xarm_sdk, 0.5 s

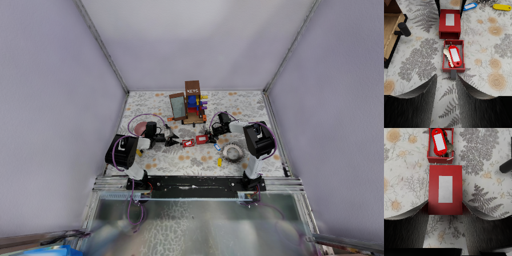R 295 -73 26, -9 84 -53, 99 15 6, 55. L 272 115 52, 16 -95 -28, -99 -16 -4, 33. Camera -173 -1 957, 51 2 -86, 1 -100 -2
right.set_servo_cartesian([295.3, -72.5, 26.3, 173.2, -57.7, 104.4])
right.set_gripper_position(523)
left.set_servo_cartesian([271.5, 115.4, 52.1, -171.7, -73.8, -88.8])
left.set_gripper_position(319)

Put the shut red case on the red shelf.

right.set_servo_cartesian([284.6, -73.7, 23.0, 179.7, -58.3, 98.7])
right.set_gripper_position(131)
left.set_servo_cartesian([258.3, 115.3, 41.4, -181.7, -74.0, -80.3])
left.set_gripper_position(326)
